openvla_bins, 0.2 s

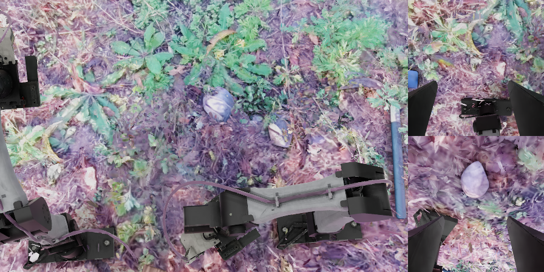R 77 203 1214, -5 32 95, -56 -80 24, 78. L -397 -75 1069, -5 -11 99, 100 -9 4, 87. Camera 1472, 0 -33 -94

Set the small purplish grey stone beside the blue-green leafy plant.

128 129 132 127 129 128 228 128 128 128 128 128 128 255
